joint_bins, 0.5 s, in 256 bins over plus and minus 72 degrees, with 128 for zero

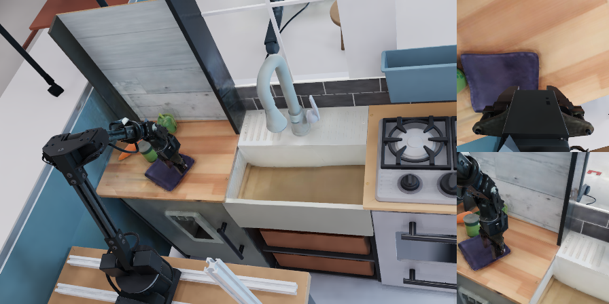R joints 14 19 29 2 40 33, 290 67 180, 1 1 -100, -34 -94 -1, 36. Camera -168 -511 988, 48 42 -77, 28 -90 -33

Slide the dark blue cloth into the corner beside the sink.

129 134 128 128 121 128 181
